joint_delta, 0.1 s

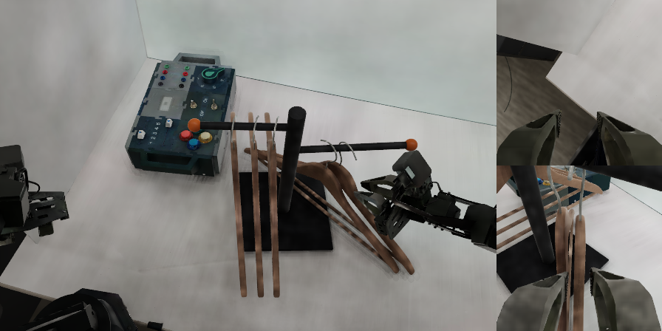R joints -7 8 54 -79 -49 31, 350 -163 158, 51 69 -52, 81 -59 1, 21. L joints 31 -29 60 -163 -48 170, 153 440 184, 5 30 -95, 50 -83 -24, 39. Camera -88 5 835, 56 8 -82, 14 -99 0

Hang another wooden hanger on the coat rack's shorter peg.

R497502497500499504499 L500500500500500500501
